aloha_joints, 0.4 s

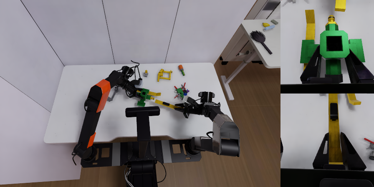R joints -9 75 -32 18 55 -58, 212 -221 98, 38 76 -54, 90 -44 0, 21. L joints -34 130 -108 47 -50 67, 312 -27 77, -27 -76 -59, -95 32 2, 40. Camera -144 24 921, 49 -3 -87, -5 -100 1
[-0.587, 2.272, -1.891, 0.815, -0.881, 1.165, 0.43, -0.156, 1.305, -0.567, 0.309, 0.955, -1.008, 0.23]

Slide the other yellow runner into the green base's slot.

[-0.587, 2.272, -1.891, 0.815, -0.881, 1.165, 0.00, 0.124, 1.476, -0.321, -0.265, 0.882, -0.777, 0.00]
